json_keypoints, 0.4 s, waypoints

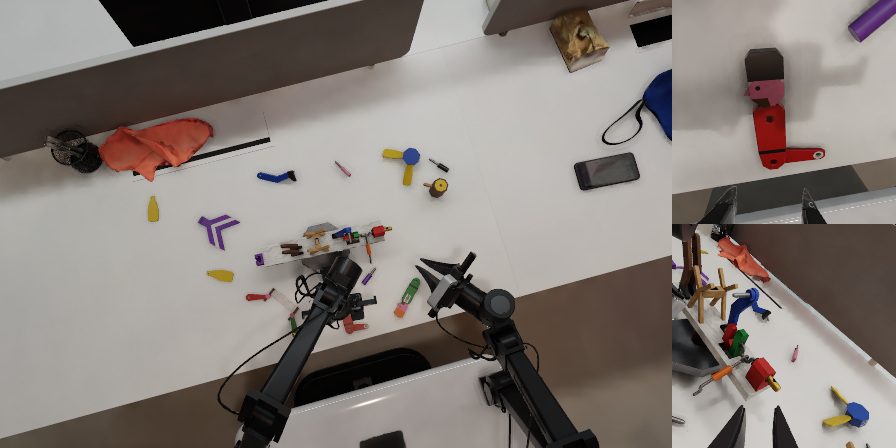R 324 -186 184, 78 60 -20, 62 -66 42, 16. L 264 9 76, -21 -13 -97, -9 -98 16, 35. Camera 277 27 1353, 16 -4 -99, -26 -97 0
{"right": {"points": [230.5, -257.8, 207.9, 312.2, -173.8, 176.4, 334.8, -197.9, 191.9]}, "left": {"points": [288.9, 24.7, 192.5, 261.6, -18.3, 80.5, 266.3, 35.4, 72.0]}}

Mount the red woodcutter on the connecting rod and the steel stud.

{"right": {"points": [202.0, -287.6, 211.1, 271.3, -188.3, 202.7, 297.2, -212.8, 202.8]}, "left": {"points": [289.1, 1.2, 172.4, 255.5, -25.4, 56.9, 258.9, 30.3, 56.6]}}
